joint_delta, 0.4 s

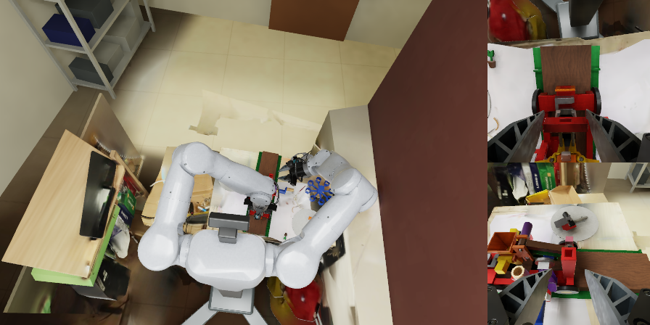R joints 23 -53 -76 -78 87 -26 47, 447 -177 162, 6 70 -71, 100 -9 0, 35. L joints -18 -97 37 -99 -12 -2 -48, 278 -100 118, 2 -4 -100, 13 99 -4, 45. Camera -155 -47 1355, 48 3 -88, 10 -99 2

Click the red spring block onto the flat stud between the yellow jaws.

R500500500500500500500501 L507492501521497496494455
